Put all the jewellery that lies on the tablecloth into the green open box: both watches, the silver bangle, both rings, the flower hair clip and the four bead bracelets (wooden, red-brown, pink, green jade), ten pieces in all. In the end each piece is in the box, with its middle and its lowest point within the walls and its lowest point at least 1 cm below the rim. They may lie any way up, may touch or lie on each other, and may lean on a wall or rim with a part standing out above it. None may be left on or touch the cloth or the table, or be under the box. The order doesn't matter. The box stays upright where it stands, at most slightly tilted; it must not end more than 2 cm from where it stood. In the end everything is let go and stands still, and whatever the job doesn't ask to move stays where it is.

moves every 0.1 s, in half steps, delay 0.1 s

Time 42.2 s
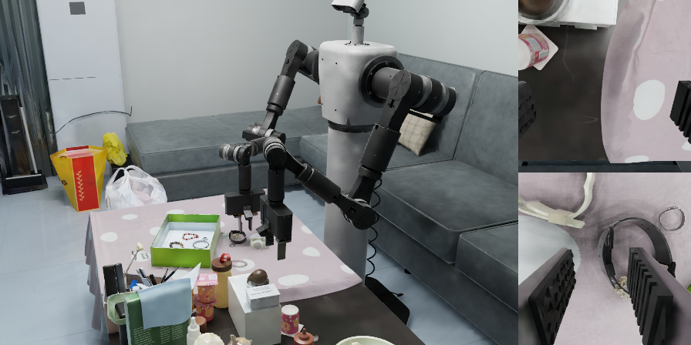C520 R485718693500600499406500467031e512654775 L510685592500600502464498593080e574665613

R497528501e486498510
R502528501e484496509
R496528505
R499528504
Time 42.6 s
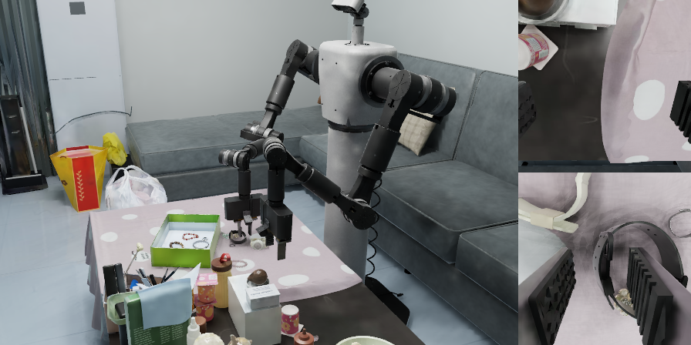C520 R485723693500600499406500466031e511653776 L510685592500600502464498593080e574665613

R501528503
R502518501
R502508501e485494505
R500506500e483494506
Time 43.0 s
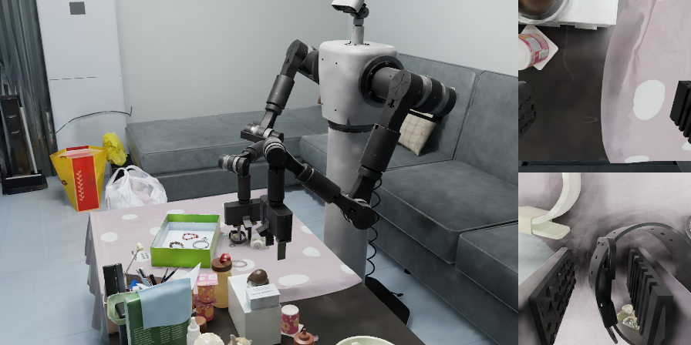C520 R485728694501600499406500466031e511654776 L510685592500600502464498593080e574665613

R495502502501498503469
R497500501499500502469
R500500500500500500486
R499500502500500500494
